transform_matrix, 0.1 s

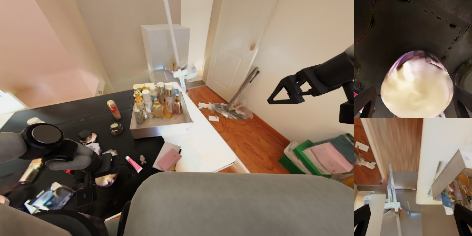R 350 -250 313, 42 19 -89, -41 91 0, 89. L 209 334 43, 1 0 -100, -30 95 0, 81. Base. Camera 62 60 508, 70 1 -71, 2 -100 1
right matrix: -0.808 -0.413 0.419 0.350 -0.368 0.911 0.188 -0.250 -0.459 -0.003 -0.888 0.313; gripper: 0.089
left matrix: -0.954 -0.301 0.008 0.209 -0.301 0.954 -0.001 0.334 -0.007 -0.003 -1.000 0.043; gripper: 0.081
base: 0.000 0.000 0.000

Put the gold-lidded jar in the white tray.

right matrix: -0.808 -0.414 0.419 0.350 -0.369 0.910 0.189 -0.250 -0.459 -0.002 -0.888 0.313
left matrix: -0.954 -0.301 0.006 0.209 -0.301 0.954 -0.001 0.334 -0.006 -0.003 -1.000 0.043; gripper: 0.071
base: 0.000 0.000 -0.001
